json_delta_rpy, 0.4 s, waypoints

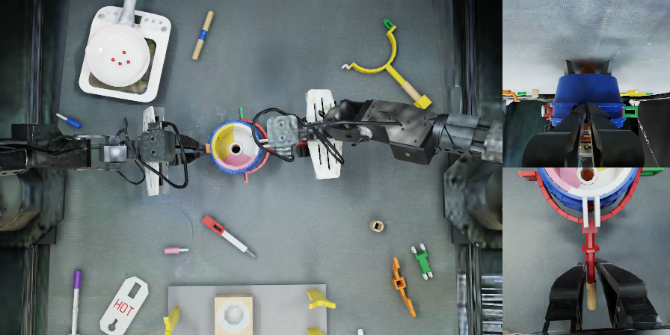R 98 -84 43, -4 40 -91, 100 8 -1, 11. L 82 92 63, 6 -86 -50, 100 8 -1, 0. Camera 0 7 849, 7 0 -100, 0 -100 0

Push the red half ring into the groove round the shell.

{"right": {"position": {"x": 0.0, "y": 2.2, "z": 8.1}, "rotation": {"roll": -2.7, "pitch": -0.5, "yaw": 0.1}, "grip": 0.00}, "left": {"position": {"x": 0.8, "y": 0.0, "z": -0.5}, "rotation": {"roll": -0.1, "pitch": -0.3, "yaw": 0.0}}}
